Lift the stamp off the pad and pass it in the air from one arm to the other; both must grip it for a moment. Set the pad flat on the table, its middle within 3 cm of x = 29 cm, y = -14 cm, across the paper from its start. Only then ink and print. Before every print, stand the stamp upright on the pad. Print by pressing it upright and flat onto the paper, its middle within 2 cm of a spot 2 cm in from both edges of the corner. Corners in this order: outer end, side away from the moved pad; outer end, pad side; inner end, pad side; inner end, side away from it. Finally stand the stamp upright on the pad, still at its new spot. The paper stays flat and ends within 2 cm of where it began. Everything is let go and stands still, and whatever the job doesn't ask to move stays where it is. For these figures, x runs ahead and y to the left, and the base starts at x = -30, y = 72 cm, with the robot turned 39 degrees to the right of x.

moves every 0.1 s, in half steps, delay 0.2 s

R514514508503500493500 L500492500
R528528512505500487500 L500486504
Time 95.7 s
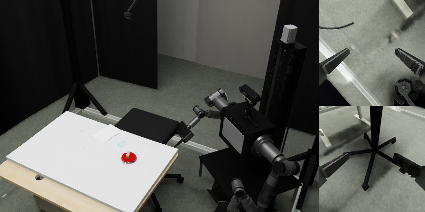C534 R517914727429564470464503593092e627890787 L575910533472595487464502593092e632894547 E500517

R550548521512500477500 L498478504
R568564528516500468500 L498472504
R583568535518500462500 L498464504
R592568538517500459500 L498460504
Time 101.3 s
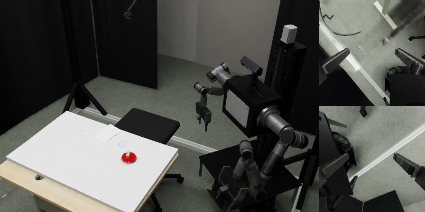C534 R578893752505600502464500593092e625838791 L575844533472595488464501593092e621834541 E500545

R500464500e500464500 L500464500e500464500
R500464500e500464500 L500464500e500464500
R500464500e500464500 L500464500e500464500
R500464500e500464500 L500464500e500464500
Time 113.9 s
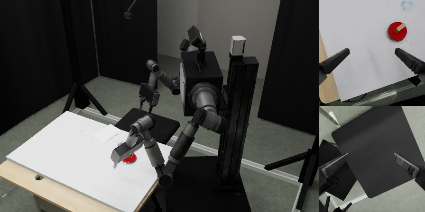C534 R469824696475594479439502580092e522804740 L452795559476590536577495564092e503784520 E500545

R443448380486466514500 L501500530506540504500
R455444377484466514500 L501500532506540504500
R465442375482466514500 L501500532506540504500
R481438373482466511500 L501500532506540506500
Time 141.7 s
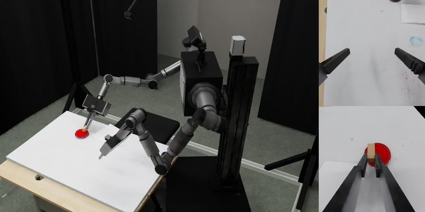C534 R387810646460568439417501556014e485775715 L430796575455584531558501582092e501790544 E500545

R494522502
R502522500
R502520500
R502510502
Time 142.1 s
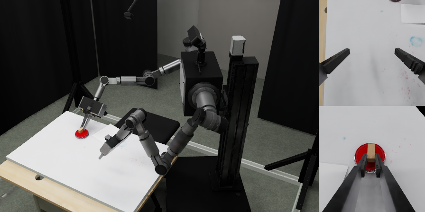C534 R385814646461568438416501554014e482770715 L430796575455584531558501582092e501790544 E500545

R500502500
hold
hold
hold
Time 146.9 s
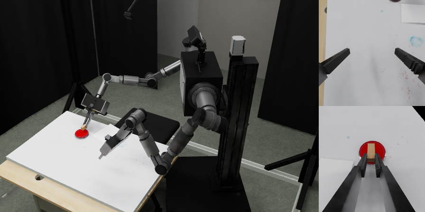C534 R385810648460568439417501555014e484774715 L430796575455584531558501582092e501790544 E500545

R498524498
R500522500
R502518500
R502510500
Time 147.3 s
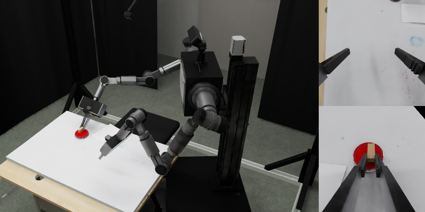C534 R384814647460568439417501555014e482771715 L430796575455584531557501582092e501790544 E500545

R500504500
hold
hold
R502504502
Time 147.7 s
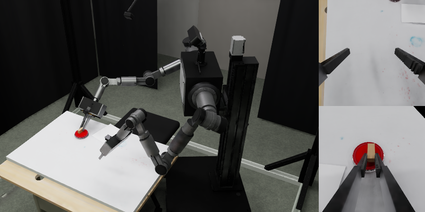C534 R384815646459567438417501556014e482771715 L430796575455584531558501582092e501790544 E500545

R502504502
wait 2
R502494500
R502486500
R502476500
R500468500
R512470502
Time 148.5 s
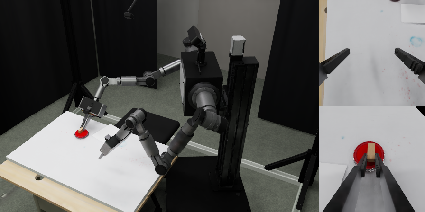C534 R385814647460568439417501555014e483771715 L430796575455584531558501582092e501790544 E500545

R524476505
R562490508500504500500
R596500513500506500500
R622510515500506498500
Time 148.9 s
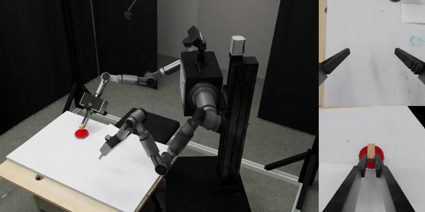C534 R388808648459568439417501556014e486775715 L430796575455584531558501582092e501790544 E500545

R630508518500508500500
R636508518500508500500e610572487
R634506518500508498500e610560487
R610510513500508498500
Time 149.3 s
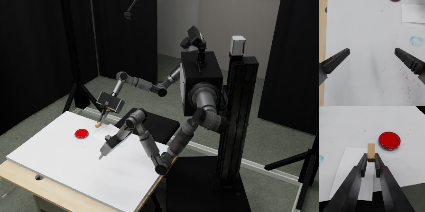C534 R413808651456568441420500560014e504792714 L430796575455584531557501582092e501790544 E500545

R586514510500506500500
R550530507
R522544503
R508538500
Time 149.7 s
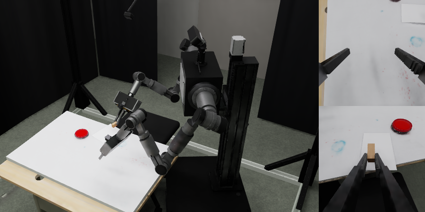C534 R434811653453568443423501564014e522801713 L430796575455584531558501582092e501790544 E500545

R504530500
R502522500
R502520502
R502510500
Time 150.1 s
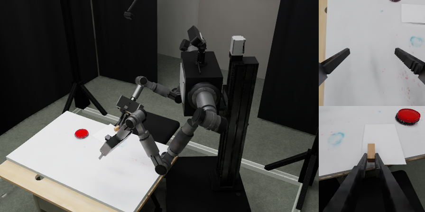C534 R436817653453568443424501565014e528803715 L430796575455584531558501582092e501790544 E500545

R502504500
hold
hold
hold
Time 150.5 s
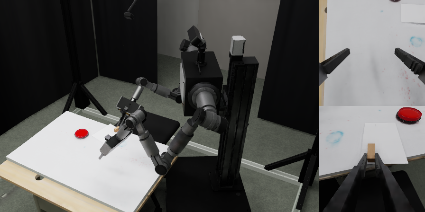C534 R436818653453567443424501565014e530804715 L430796575455584531558501582092e501790544 E500545

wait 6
R498494500
R494486500
R496476500
R500468500
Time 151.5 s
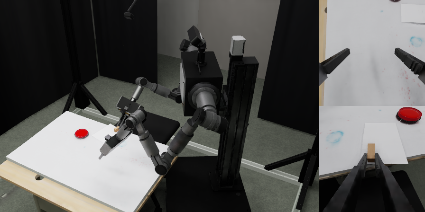C534 R436818653453568443423501564014e529803715 L430796575455584531558501582092e501790544 E500545

R496458500
R494452498
R468466495
R444486490500496500500
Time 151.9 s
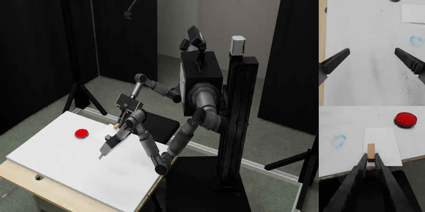C534 R436812654454568444423501564014e524802714 L430796575455584531558501582092e501790544 E500545

R406496488500494500500
R378498483500492500500
R368496481500492500500
R367496479500490500500
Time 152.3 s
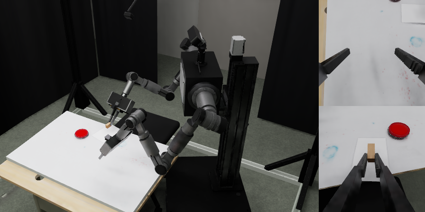C534 R417810650457568441421502561014e508793713 L430796575455584531558501582092e501790544 E500545

R372494481500492502500
R378492483500494502500
R418506490500494500500
R454512495
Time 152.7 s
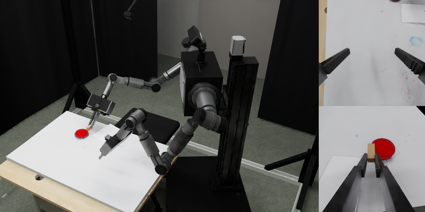C534 R394810647460569439417501556014e490780713 L430796575455584531558501582092e501790544 E500545

R480522497
R494522498
R500516500
R502512500
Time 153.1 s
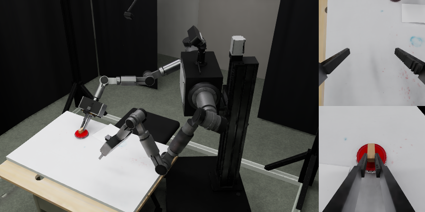C534 R385814645461569438416502554014e482770714 L430796575455584531557501582092e501790544 E500545

R500506500
hold
hold
hold
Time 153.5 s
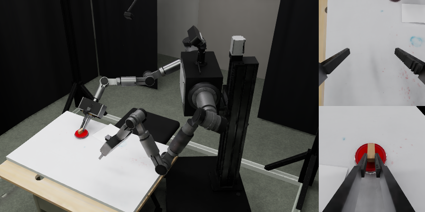C534 R384815645461568438416501555014e482770714 L430796575455584531557501582092e501790544 E500545

R500500500500500500527
R500500500500500500527
R500500500500500500518
R500500500500500500505
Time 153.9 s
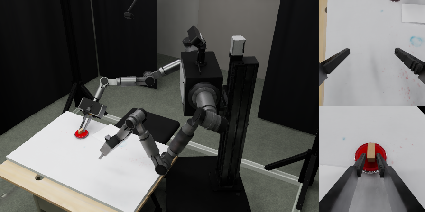C534 R384815645461568438416502555029e482770714 L430796575455584531557501582092e501790544 E500545

hold
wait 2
R510482514
R519464529
R527444543500500500540
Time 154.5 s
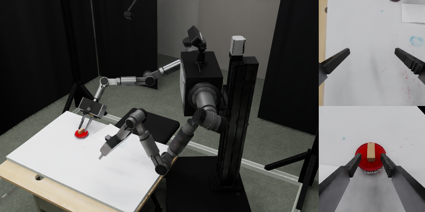C534 R385815645461568438416502555040e482771714 L430796575455584531557501582092e501790544 E500545

R531430549500500500540
R527434543500500500540
R521442535500500500528
R511468518500500500515
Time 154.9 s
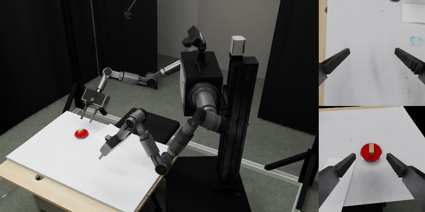C534 R391801655461568438416501554077e484775717 L430796575455584531557501582092e501790544 E500545

R502492506
hold
hold
hold
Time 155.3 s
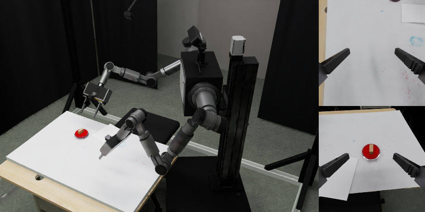C534 R392797658461568438416501554091e484775719 L430796575455584531558501582092e501790544 E500545

hold
hold
hold
hold
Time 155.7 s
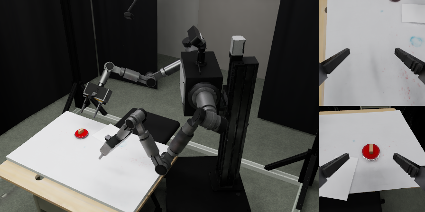C534 R392797658461568438416501554091e484775719 L430796575455584531558501582092e501790544 E500545

hold
hold
hold
hold
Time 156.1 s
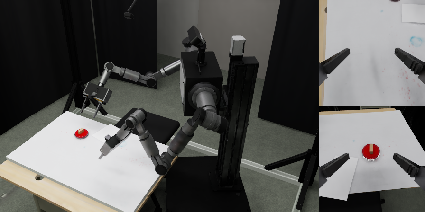C534 R392797658461568438416501554091e484775719 L430796575455584531558501582092e501790544 E500545

hold
hold
hold
hold
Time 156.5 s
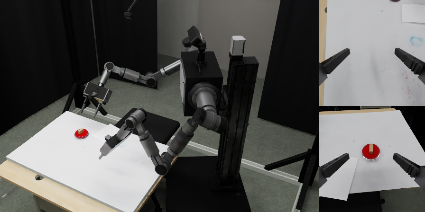C534 R392797658461568438416501554091e484775719 L430796575455584531558501582092e501790544 E500545

done
